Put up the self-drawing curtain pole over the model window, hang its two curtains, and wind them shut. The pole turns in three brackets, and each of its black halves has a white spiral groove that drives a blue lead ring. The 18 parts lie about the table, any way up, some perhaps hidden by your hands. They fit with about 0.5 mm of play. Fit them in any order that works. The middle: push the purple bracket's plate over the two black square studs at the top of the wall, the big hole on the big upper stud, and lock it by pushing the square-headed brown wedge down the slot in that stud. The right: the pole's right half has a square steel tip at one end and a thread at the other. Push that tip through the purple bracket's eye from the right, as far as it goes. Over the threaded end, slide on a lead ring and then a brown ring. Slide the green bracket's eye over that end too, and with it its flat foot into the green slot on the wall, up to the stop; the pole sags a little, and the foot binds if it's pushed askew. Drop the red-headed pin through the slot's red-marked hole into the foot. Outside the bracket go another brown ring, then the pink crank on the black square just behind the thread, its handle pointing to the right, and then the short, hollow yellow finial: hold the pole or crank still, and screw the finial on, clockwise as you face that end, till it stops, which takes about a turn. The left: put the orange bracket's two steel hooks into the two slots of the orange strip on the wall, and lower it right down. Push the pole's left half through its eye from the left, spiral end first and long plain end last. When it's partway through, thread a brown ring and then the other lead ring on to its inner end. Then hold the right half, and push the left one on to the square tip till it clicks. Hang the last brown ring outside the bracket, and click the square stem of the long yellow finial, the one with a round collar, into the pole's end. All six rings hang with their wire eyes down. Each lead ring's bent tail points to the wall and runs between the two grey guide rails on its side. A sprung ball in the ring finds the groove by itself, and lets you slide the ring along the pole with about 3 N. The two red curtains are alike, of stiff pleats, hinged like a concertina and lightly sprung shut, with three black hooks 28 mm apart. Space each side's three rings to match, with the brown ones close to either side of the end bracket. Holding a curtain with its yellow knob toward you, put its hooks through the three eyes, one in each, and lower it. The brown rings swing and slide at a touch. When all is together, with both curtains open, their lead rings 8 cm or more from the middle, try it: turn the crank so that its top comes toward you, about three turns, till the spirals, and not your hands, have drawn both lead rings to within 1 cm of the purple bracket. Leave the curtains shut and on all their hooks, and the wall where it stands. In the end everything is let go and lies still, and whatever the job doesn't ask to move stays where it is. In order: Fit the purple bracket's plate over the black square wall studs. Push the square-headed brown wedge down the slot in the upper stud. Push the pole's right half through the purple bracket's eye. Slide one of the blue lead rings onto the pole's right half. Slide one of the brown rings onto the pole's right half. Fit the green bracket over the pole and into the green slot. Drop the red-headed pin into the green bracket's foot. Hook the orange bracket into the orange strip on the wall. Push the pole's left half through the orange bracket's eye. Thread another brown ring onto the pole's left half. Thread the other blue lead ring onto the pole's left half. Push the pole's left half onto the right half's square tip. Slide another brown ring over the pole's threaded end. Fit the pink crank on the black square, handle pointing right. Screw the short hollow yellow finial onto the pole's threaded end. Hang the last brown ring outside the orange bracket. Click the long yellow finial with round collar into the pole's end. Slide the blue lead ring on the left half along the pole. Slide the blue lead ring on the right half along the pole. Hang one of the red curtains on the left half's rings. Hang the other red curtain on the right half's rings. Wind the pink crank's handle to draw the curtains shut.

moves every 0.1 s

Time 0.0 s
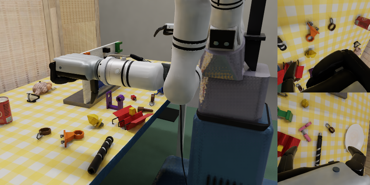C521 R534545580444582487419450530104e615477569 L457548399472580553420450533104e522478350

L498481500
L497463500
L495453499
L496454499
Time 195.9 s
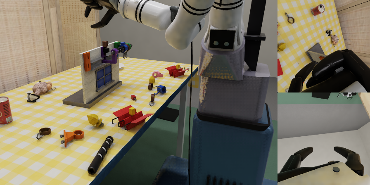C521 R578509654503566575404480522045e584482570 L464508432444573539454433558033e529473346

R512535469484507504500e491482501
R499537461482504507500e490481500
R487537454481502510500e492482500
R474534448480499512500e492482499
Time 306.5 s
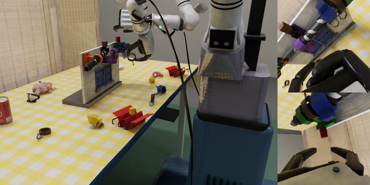C521 R480526530448551569415481451030e540472539 L492548493430568522569556545034e489466399

L480487481495514508490
L479488481496514507490
L477489480497515507490
L477490481497514506490
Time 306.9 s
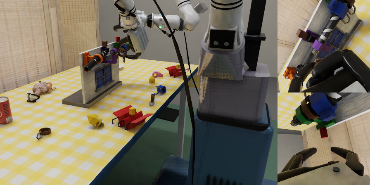C521 R480526530448551569415481451030e540472539 L483542486429560536570567526034e489466394

L485495487498507503490
L487497491499505502490
L486497492499508503490
L484498492499506502490
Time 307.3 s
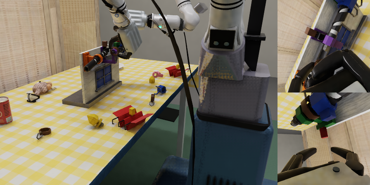C521 R480526530448551569415481451030e540472539 L476540482430557543568571517034e490467393

L489499494499505501490
L494500496
L495500499500501500490
L495500502
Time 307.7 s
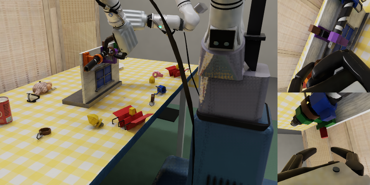C521 R480526530448551569415481451030e540472539 L473540481431556545568572514034e489467393

L494500502
L495500503
L494500503
L496500502500501500490
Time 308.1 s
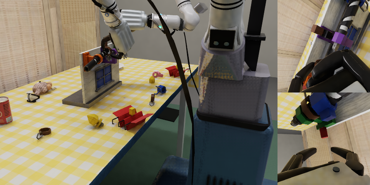C521 R480526530448551569415481451030e540472539 L470540482431556545568572514034e489468395

hold
hold
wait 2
L499501498498500501490
L497502496496499503490
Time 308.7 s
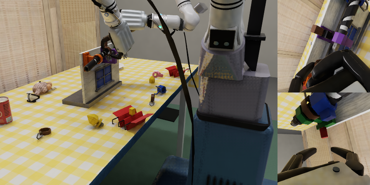C521 R480526530448551569415481451030e540472539 L469540482430556544567573513034e489468396

L496502493497499503490
L497501493
L496502491
L496502491
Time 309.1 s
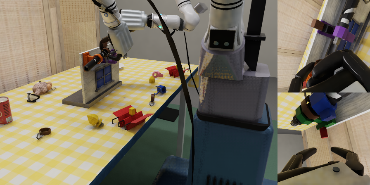C521 R480526530448551569415481451030e540472539 L468541479429556543566574512034e489467394

L497501494
L498501494
L497501493
L498502494
